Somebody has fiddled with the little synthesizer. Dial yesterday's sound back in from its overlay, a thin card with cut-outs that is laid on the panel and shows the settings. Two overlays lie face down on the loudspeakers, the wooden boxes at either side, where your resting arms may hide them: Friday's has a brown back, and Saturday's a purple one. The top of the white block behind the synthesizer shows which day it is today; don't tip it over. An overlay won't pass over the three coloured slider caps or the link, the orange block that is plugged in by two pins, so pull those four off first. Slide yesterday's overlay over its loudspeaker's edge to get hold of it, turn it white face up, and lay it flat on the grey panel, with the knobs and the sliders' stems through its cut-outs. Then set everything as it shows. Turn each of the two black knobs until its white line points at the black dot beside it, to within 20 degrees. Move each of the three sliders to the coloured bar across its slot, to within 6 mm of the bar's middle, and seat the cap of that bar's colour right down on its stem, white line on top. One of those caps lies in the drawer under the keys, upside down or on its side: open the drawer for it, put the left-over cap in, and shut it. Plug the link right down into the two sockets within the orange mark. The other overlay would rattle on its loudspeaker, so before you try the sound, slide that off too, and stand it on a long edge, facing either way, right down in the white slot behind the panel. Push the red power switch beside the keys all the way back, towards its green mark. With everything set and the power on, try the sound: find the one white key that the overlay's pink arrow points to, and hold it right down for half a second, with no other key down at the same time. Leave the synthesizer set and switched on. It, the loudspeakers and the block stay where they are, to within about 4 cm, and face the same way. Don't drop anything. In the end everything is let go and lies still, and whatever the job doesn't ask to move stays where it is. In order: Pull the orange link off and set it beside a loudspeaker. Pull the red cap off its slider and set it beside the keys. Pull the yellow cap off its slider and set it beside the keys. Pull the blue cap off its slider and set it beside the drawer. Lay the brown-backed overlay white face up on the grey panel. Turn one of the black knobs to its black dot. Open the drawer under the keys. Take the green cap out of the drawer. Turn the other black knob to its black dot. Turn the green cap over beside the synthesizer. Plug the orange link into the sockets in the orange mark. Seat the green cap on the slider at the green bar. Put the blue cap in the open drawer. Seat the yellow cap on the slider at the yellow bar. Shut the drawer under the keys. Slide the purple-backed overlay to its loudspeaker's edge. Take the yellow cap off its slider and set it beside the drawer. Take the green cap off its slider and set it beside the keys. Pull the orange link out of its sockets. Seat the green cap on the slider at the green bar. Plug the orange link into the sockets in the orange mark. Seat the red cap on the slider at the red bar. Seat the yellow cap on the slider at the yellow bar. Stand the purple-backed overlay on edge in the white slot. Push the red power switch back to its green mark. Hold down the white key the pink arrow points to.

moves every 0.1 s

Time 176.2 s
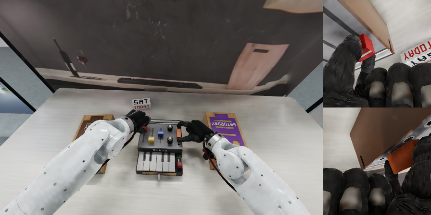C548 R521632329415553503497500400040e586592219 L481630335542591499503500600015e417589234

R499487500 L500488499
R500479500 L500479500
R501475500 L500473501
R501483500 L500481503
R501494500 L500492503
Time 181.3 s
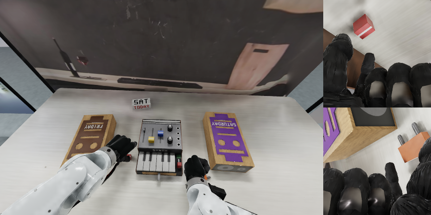C548 R543644293548588506516498401050e596585219 L466639311533594496503503600031e403586214

R505499501 L518454511502500497500
R505499501 L525459514502500496500
R503499501 L536470518502500495500
R502499501 L543481520502500495500
L545488520501500495500
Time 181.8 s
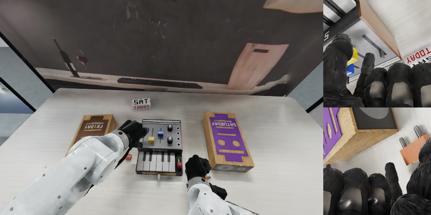C548 R544644294549587506515498401050e596585219 L479625317538592498504501600031e410589222

L545490519501500495500
L527493512501500497500
L509497504
L499500502
hold
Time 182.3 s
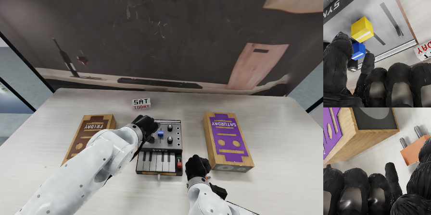C548 R544643294549587506515498401050e596585219 L491623322542591498504500600031e418592228

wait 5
L499508500
L498517500
L499522499
L500521498
L501512497499500500467
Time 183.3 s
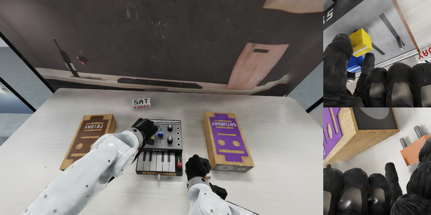C548 R544643294549587506515498401050e596585219 L490630323542591499503499600023e418592227

L500505497499500500467
L500501499500500500490
L500501499500500500490
L500501498499500500490
L500495498
L500489499
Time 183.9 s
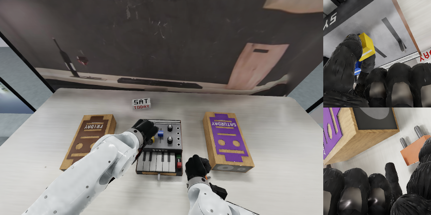C548 R544643294549587506515498401050e596585219 L490629322542591498503501600015e419592227

L500479501
L500473502
L500481502
L500492502
hold
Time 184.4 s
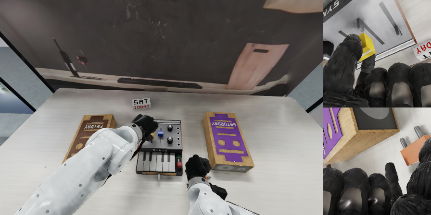C548 R544643294549587506515498401050e597585219 L490622322542591498503501600015e417591227

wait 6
R496480503500501505500 L485506486500500501490
R492460506500502510500 L471512471500500503490
R486450513501502514500 L463519461499500504490
R483452516500502515500 L464518460499500504490
R475465523501503518500 L464519460498500504490
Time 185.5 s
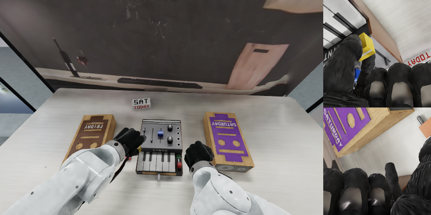C548 R540627297533594502512498401050e598583221 L478627310538592499503500600015e406588216

R466478530501504521500 L465520460498500504490
R461491532500504521494 L468529465498500503490
R461496534500505520494 L473538469498500503490
R460500533500505521494 L482543479498500503490
R460500534500504521500 L490544487
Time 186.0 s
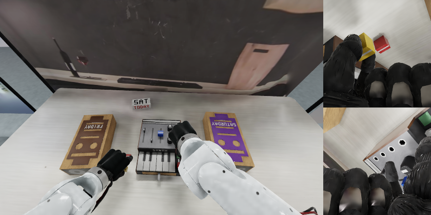C548 R519622314493600501504502400044e585590229 L463643295533594498503501600015e397581202

R461502533499504520500 L497535492
R461501533499505520500 L499527494
R460501532499505521494 L501514497499500500525
R460501532499504521494 L501506498499500500525
R477501519499502512500 L502501499500500500515
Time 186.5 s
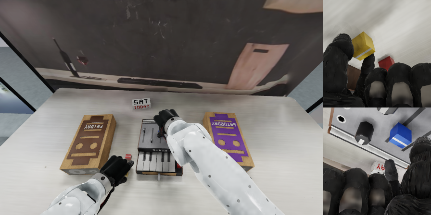C548 R500622329459591501497500400037e571594234 L463651294533594497503502600030e399582201

R493501506500501503500
L501501499
R498500500 L501501499
R498501499
R498501499
R498501499
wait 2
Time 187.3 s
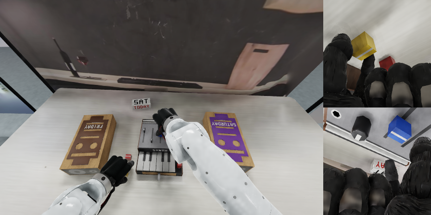C548 R499622330458591502497500400037e569594234 L463651294533594497503502600031e399582201

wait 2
R500509499 L500486499
R501518498 L500472500
R502523497 L499478502
R501521498 L499492501
R501512499499500500465
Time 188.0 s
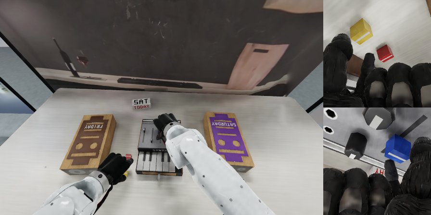C548 R499630330458591502497501400037e569595232 L463645293533594497503502600031e397581201

R500504499499500500465
R500500501500500500489
R500499501500500500489
R501499501500500500489
R501493500
R500487500
R500478502
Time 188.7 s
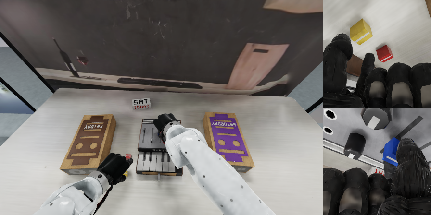C548 R499628329458591501497499400015e569595232 L463644293533594497503502600031e397580201

R500472502
R501480503
R502492503
R502499501
R502499501
R502499501
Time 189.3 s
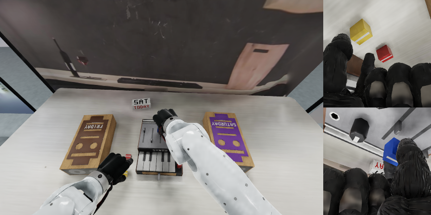C548 R499623330458591501497500400015e570594233 L463644293533594497503502600032e397580201

hold
hold
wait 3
R510491483
R520481467
R527488455
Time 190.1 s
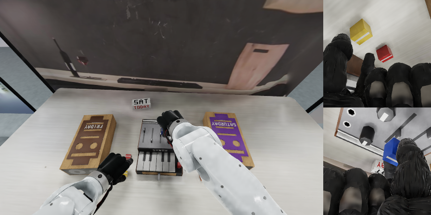C548 R504617322458591502497501400015e576594228 L463644293533594497503502600032e397580201

R530498451499500499490
R531504448
R530503449
R530505449
R531507448
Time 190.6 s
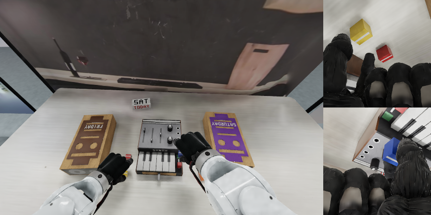C548 R518617300458591502496500400015e592589208 L463644293533594497503502600032e397580201

R527523454
R523537460
R517551470497500499490
R512559478497500499490
R508557484
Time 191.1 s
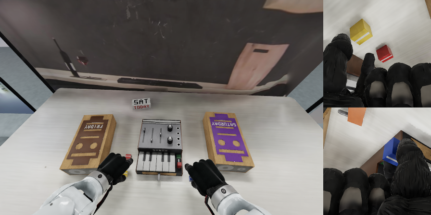C548 R529637284458591502497501400015e601579191 L463644293533594497503502600032e397580201

R505553485
R503540491
R501530494
R499515497499500500524
R498506499500500500524
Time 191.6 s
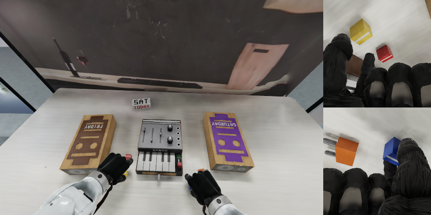C548 R530652281459591500496499400016e598581189 L463644293533594497503502600032e397580201

R498501500500500500515
R498501499
hold
hold
hold
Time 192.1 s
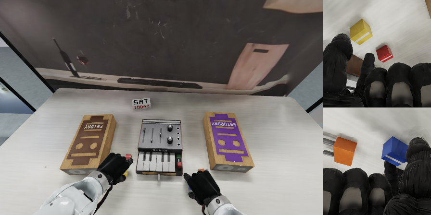C548 R530652281459591500497499400031e598581189 L463644293533594497503502600032e397580201

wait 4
R500480500498499503500 L494482506501496496500
R499460500497499507500 L487464511502491492500
R500449503493497516500 L476464521504489491494
R498451502489495524500 L470474526503489490494
R503451507489496525500 L463484531503489491492
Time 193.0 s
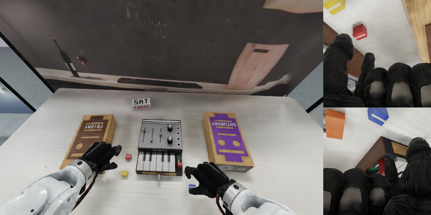C548 R527632281434574484504483402031e605574190 L453631302547588507487500599027e394577199

R502453506488496525500 L461490532503489492494
R502454505489496525496 L460494532502489493492
R502454506489496525500 L461493532502490492493
R502455506488496525500 L461491534503490492492
R502455507488496525500 L461491535504489492495
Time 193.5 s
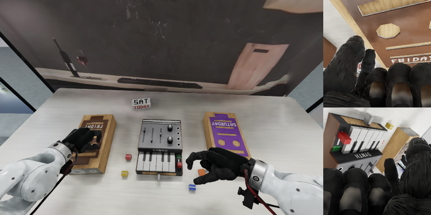C548 R525607281410527465526467409031e608571194 L434627318558579519469500595009e394578200

R501455507488496525500 L462491535503489492492
R500455507488496525500 L462491534503490491494
R499455506488497526500 L477493521502494495500
R498455505488497526500 L492497508
R499475503494498514500 L501499502
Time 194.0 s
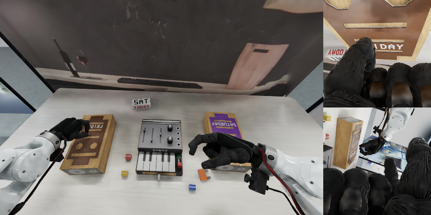C548 R524584283412477458548464420031e607575199 L422625327562573528458500591000e396580204

R500495502499499503500
hold
hold
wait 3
R489498505488501497500 L500512500
R478496510475502494500 L500523500
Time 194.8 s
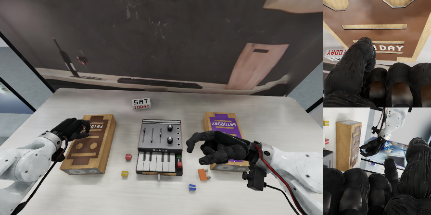C548 R521584285411473463546452426031e607576202 L422628328562573528458500591000e396581205

R472493510473501493500 L501525497
R472493511474501493500 L501519497
R472493511473501493500 L501509492
R471492512473502493500 L501509484
R471492512474502493500 L501509474
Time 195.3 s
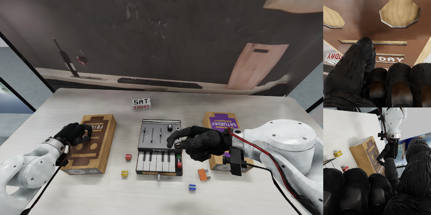C548 R508583291406471483534414461031e605578217 L423631326562572530458498591000e398581202

R470491512474502494500 L500509468
R468495512473503494500 L500509466
R466499511474504493500 L501509466
R461514508471507488500e508459562 L501509466
R452523505468510486500e488475558 L501509466
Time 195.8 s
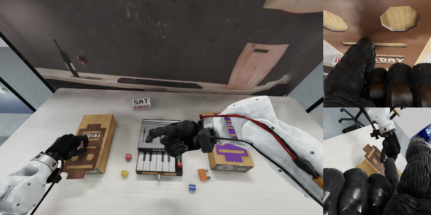C548 R492580295404472501528404497031e601574238 L423631312562572530458498591000e396577191

R446534497473513485500e479488548 L500509470
R441541489478515486500e471500538 L500509474
R443547479487516487500e467513522 L497488480496500498514
R450544474496514490500e465524506 L494466484495500496509
R455536472500511495500 L481459510495500490509
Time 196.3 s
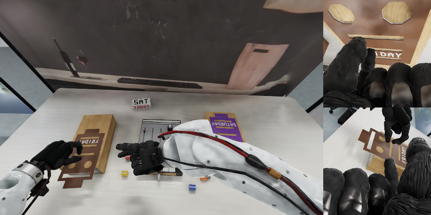C548 R468598292406491532513401511031e588578249 L422625304567570525459507591007e393571185

R459535475501512496500 L472466530492499485506
R459536475501512495500 L463469542492498484508
R459536476501512495500 L465467545493499483506
R458536476501512496500 L464467545493498484507
R459537475501513495500 L465468545492498484506
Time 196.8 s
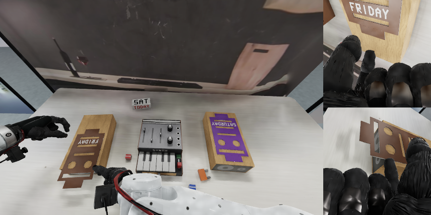C548 R448615283416496555506400503031e566590243 L407611321586548516464536586017e387570204

R459538476501513495500 L466468544492499483508
R458537477501512495500 L465468545492498482506
R461540491501508496500 L477478529496498490500
R464541504500505497500e454500486 L491488513501499497500
R482526507500503498500e474500490 L501498502
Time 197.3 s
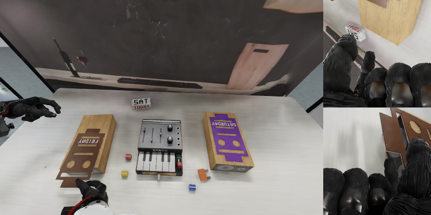C548 R430633279426499567500400499031e542594236 L397601334594532514471550582022e386568223

R495509500
R501502501
R501501501
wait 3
R489501502500503500500
R478502504500505499500
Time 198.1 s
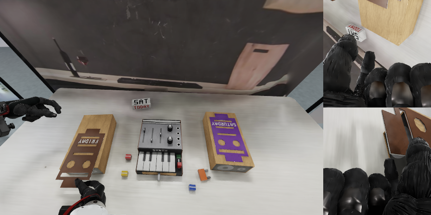C548 R427635280428500570500400499031e538594234 L397601334594532514471550582022e386568223

R476500506499503500500
R482500509500502500500
R491500508500501500471
R496498503500500500471
R500499502
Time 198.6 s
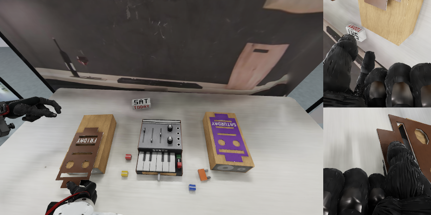C548 R420635282430500571500400500000e530591234 L397601334594532514471550582022e386568223

hold
hold
R500489501
R500478501
R499470501
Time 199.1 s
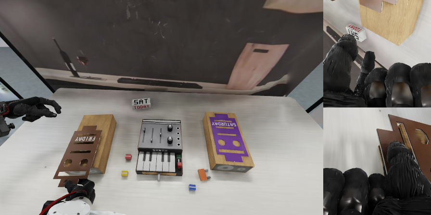C548 R421631282430501571499400500000e530591235 L397601334594532514471550582022e386568223

R500471501
R500482501
R500494501
hold
hold
R517487510507496508500
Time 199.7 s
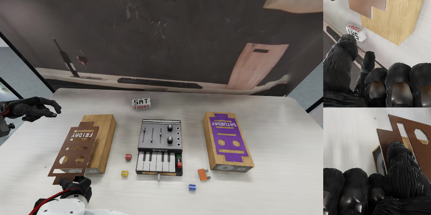C548 R421622283429497570503400498000e533591237 L397601334594532514471550582022e386568223

R534473520513492516500
R546472525516491517500
R546470525516490518500
R546469524518491517500
R548470524519493516500
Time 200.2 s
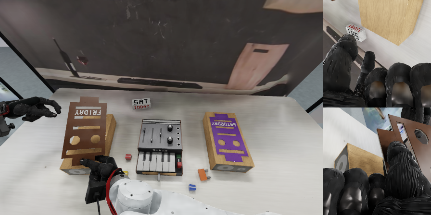C548 R441606294426455550537411474000e564592241 L397601334594532514471550582022e386568223

R548471516524496513500e548493493
R550472512529500510500e541493488
R547478501530504506500
R545481497531507503500
R541483492531508503500
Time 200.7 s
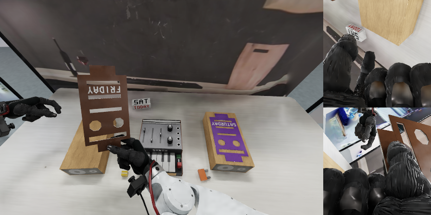C548 R465591298437424518546445430000e582588237 L397601334594532514471550582022e386568223

R540484492531509503500
R538487493530509501500
R538486495530510500500
R536486497530511499500e506503484
R534487498530512497500e503504482
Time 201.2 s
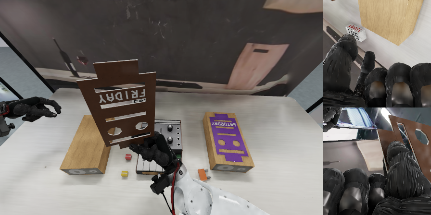C548 R483581293438424481532497405000e587588232 L397601334594532514471550582022e386568223

R533488501528514496500
R530488502528514495500
R526489502527514492500
R524490503526516491500
R522490504525517491500
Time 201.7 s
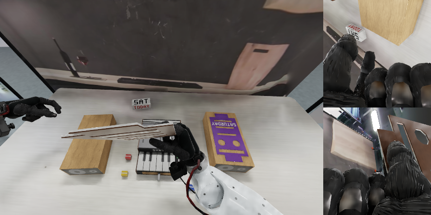C548 R496575293422449464511544411000e589589225 L397601334594532514471550582022e387568224

R520491505524517490500
R516492505523518489500 L511498498495499491500
R514492504522518488500 L523497496490499482500
R513492504521519487500e515492496 L528497495488499479500
R512493504521519487500e516490496 L528497496488499479500
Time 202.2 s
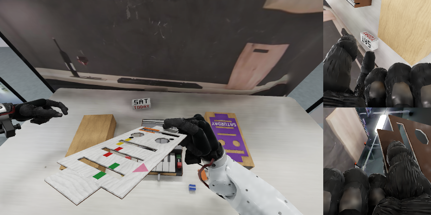C548 R503571296404482479499577436000e592588221 L406600333599510512485566574022e389571226

R510493502521518487500 L528497496489499479500
R509493503521519487500 L529497496489499478500
R509493503521519487500 L530498495488499478500
R510493502520518487500 L531497495488498479500
R510493502520518487500 L535498494488498479500
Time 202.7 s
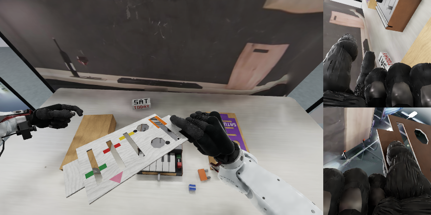C548 R507568298401508513504595470000e598584218 L422598331595473517512581558022e395577227

R509494502521519487500 L538499492488499478500
R509495502521519486500 L543500491488500478500
R509495502520518486500 L545500491488499478500
R509494503520518487500 L549501490489499479500
R508494503520519487500 L552502489490499481500
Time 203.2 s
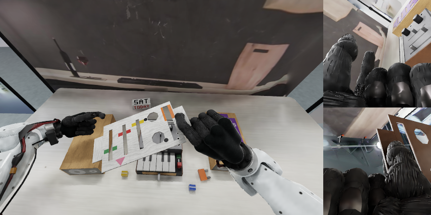C548 R512565300417519552525597504000e604580213 L445597327578444527543580542022e408587223

R508494502520519487500 L553501489490499481500
R508494501520518487500 L553501489490499481500
R508494502520518487500 L553501489490500482500
R508494502520519487500 L553501489490500482500
R509494502520519487500 L532501493494500489500
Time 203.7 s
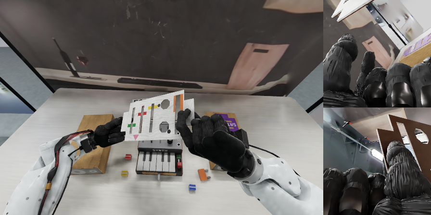C548 R516562302442512581551583525000e606577209 L469597323558428538565569531022e425596217

R509494502520518487500 L511501496498500496500
R505497501511510493500
R501499500502503499500
hold
hold
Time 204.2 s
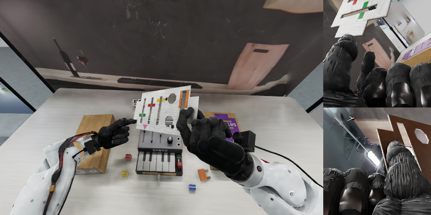C548 R518561302457502590564571529000e607577207 L472597322556427539568567530022e428597217

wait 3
L506492506
L512483511
L514477513
L514479511
L513482509
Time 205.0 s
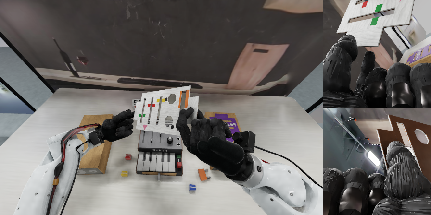C548 R518561302457502590564571529000e606577207 L477591327556427540567568529022e431597220

L512484507e498498509
L507490504501501500476e495498506
L503498501501501501476
hold
hold
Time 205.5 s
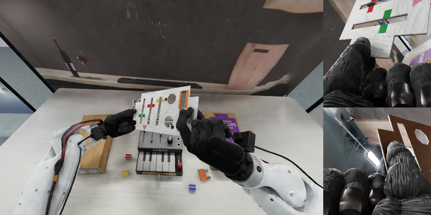C548 R518561302457502590564571529000e606577207 L479587329556427539568567529001e430597221

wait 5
R500500500500500500526
R500500500500500500526
R500500500500500500515
hold
hold
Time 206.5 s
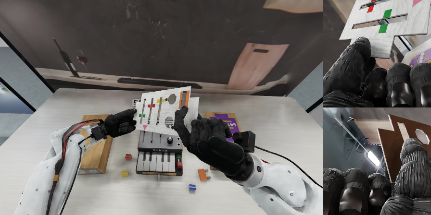C548 R518561302457502590564571529022e607576206 L479587329556427539568567529001e430597221

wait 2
R509500484
R517500468
R527514483489502501500
R535526504479504502500
R536532520475505502500 Le491498501
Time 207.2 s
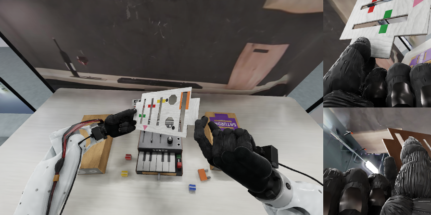C548 R530566298460517590561578512022e615564199 L479587329555427539568567530001e430597221

R534533527474506502500 Le489498501
R528532527475506501500 L498511501495498508500
R522530523475505501500 L494519503490494514500
R514527518475505502500 L491522504488493516500
R508525515475504502500 L491523503488493515500
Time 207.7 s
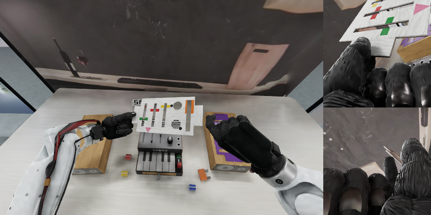C548 R541581310467553578557577472022e619557201 L477594330564443551553581524000e429597219

R500521510475503502500 L492522503489492515500e496500495
R496520508475503501500 L492522503488492515500e478495497
R491519505475503502500 L494525501488494516500
R489518504476503502500 L494529501488495517500
R486517503476503502500 L496531502489495515500e483494507
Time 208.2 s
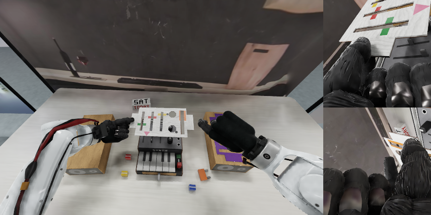C548 R539595313469586542551552432022e618560207 L472609333567478571523597509000e422595219

R484516503476503502500 L496535502490495515500
R483515503476502503500 L498537500491496511500
R483516503476503503500 L502536499493497507500e491496505
R485516505476503502500 L502523498496498504500e482493505
R484516504475502502500 L499510497
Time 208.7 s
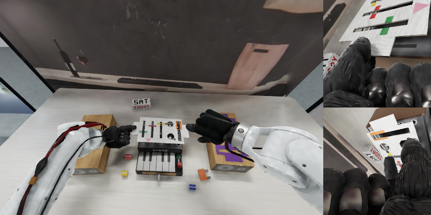C548 R531606312467595499546515412022e611571217 L471623334564495577509600499000e419594222

R484517506476503502500 L499503498
R484517506476503503500 L499502499
R490509505486502502500 L500502499e484492504
R497501505 L500502499e484493504
L498503499
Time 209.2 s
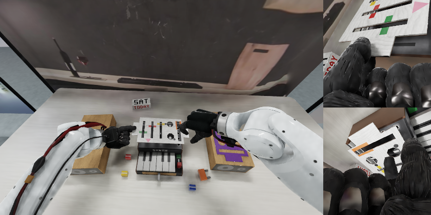C548 R527611314465590476542492410022e604577228 L471623333564496577508600499000e415592223

hold
hold
hold
hold
hold
